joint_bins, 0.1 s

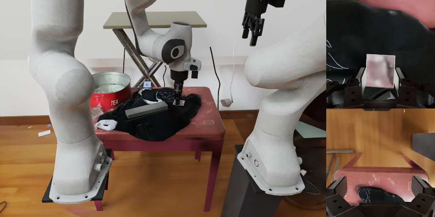R joints -1 -41 0 -153 0 114 45, 336 -314 309, 3 0 -100, -100 1 -3, 85. L joints -52 14 4 -142 -2 156 10, 321 -40 52, 0 0 -100, -98 21 0, 37. Camera -551 63 584, 83 -3 -55, -4 -100 0

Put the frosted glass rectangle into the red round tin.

128 128 128 128 128 128 128 255 129 117 130 125 129 119 130 66
